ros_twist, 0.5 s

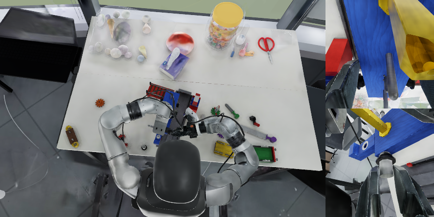R 222 -1 120, -17 91 -38, 73 -14 -67, 15. L 302 39 133, 32 -6 -95, 22 98 1, 61. Camera -41 37 993, 39 2 -92, 9 -100 2

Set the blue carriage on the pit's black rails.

right_twist: {linear: {x: 0.000, y: 0.000, z: 0.003}, angular: {x: 0.02, y: 0.00, z: 0.00}}
right_gripper: {position: 0.027}
left_twist: {linear: {x: -0.001, y: -0.002, z: -0.001}, angular: {x: -0.01, y: 0.00, z: 0.00}}
left_gripper: {position: 0.047}
